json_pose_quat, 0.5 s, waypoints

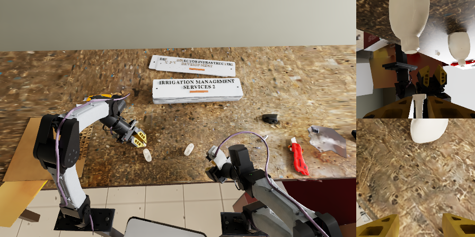R 206 -172 64, 44 53 -72, 77 -64 -1, 36. L 274 112 126, -28 -74 -61, 91 -41 8, 12. Camera -146 -37 914, 57 1 -82, 3 -100 1
{"right": {"position": [0.206, -0.172, 0.064], "rotation": [0.161, -0.841, -0.390, -0.338], "gripper": 0.036}, "left": {"position": [0.274, 0.112, 0.126], "rotation": [0.269, 0.763, 0.471, -0.351], "gripper": 0.012}}

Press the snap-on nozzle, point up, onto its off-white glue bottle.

{"left": {"position": [0.273, 0.114, 0.118], "rotation": [0.264, 0.759, 0.478, -0.354], "gripper": 0.000}}
